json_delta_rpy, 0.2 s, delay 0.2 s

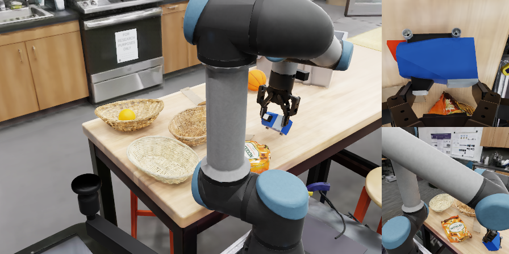R 243 -331 83, -1 16 -99, -100 1 1, 69. Camera -331 629 701, 60 -61 -51, -71 -70 0

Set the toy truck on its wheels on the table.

{"arm": {"position": {"x": 0.1, "y": 0.3, "z": -0.4}, "rotation": {"roll": -0.1, "pitch": 0.1, "yaw": 0.0}, "grip": 0.34}}
